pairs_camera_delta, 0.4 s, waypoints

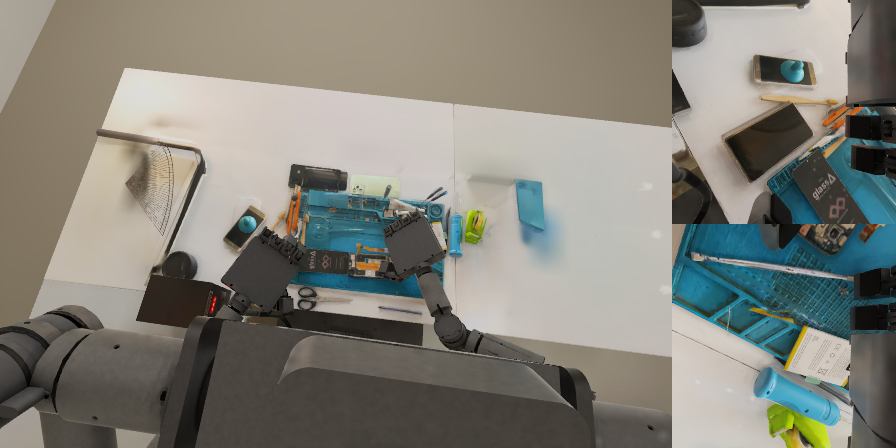R 218 100 1014, 44 42 79, -41 88 -24, 72, tips -106 -35 153, -140 -108 147, -121 -131 149, -52 -80 42, -35 -101 41. L -150 125 888, -25 19 95, -10 -98 17, 76, tips -107 43 150, -142 125 146, -117 143 148, -47 84 40, -29 104 40. Camera 1035, 0 -30 -96

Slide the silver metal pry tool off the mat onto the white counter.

R: position x=+4 y=+9 z=-2 rotation rx=+0.1 ry=+0.0 rz=-0.2 grip=-2 thumb thumb_x=+0 thumb_y=+0 thumb_z=+0 index index_x=+0 index_y=+0 index_z=+0 middle middle_x=+0 middle_y=+1 middle_z=-1 ring ring_x=+0 ring_y=+0 ring_z=+0 little little_x=+0 little_y=+0 little_z=-1 | L: position x=+0 y=+0 z=+0 rotation rx=+0.0 ry=+0.1 rz=+0.0 grip=-1 thumb thumb_x=+0 thumb_y=+0 thumb_z=+0 index index_x=+0 index_y=+0 index_z=+0 middle middle_x=+0 middle_y=+0 middle_z=+0 ring ring_x=+0 ring_y=+0 ring_z=+0 little little_x=+0 little_y=+0 little_z=+0
